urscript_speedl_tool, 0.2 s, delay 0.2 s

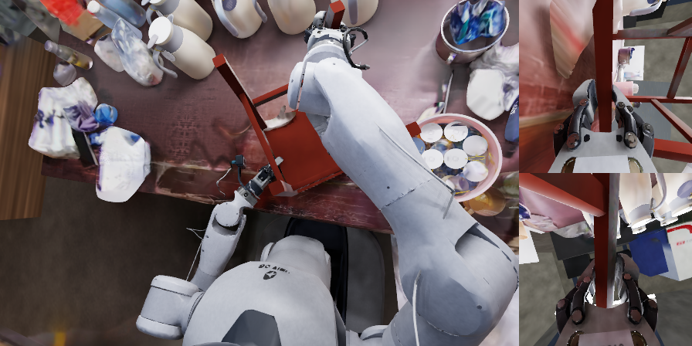R -63 588 347, -2 63 78, -95 -25 18, 30. L -267 890 97, 62 26 74, 25 -96 13, 25. Camera 954, -36 93 6, 93 36 0

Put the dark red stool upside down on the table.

speedl(in_tool([0.006, 0.001, 0.001, 0.00, 0.00, 0.00]), a=5) # right
rq_move(255) # right
speedl(in_tool([0.003, -0.008, 0.003, 0.00, 0.00, 0.00]), a=5) # left
rq_move(255) # left
